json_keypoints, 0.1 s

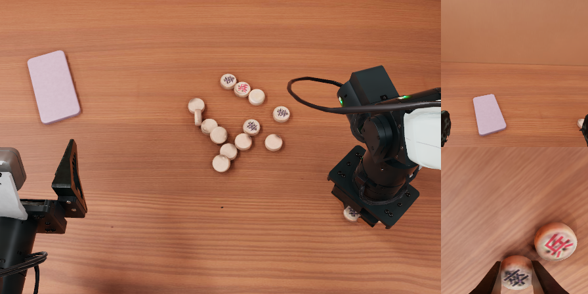R 235 -171 19, -3 1 -100, -70 -71 1, 23. L 240 243 194, 100 -3 -6, -3 -100 1, 91. Camera -7 20 707, 44 1 -90, 1 -100 0
{"right": {"points": [238.9, -172.4, 138.6, 249.9, -155.7, 18.4, 220.0, -186.2, 19.0]}, "left": {"points": [120.6, 246.6, 201.3, 238.6, 187.4, 194.4, 242.0, 298.3, 192.9]}}

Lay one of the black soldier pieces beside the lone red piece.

{"right": {"points": [239.4, -171.4, 138.4, 242.0, -162.0, 18.3, 228.0, -176.3, 18.6]}, "left": {"points": [120.6, 246.6, 201.4, 238.6, 187.4, 194.5, 242.0, 298.3, 193.0]}}
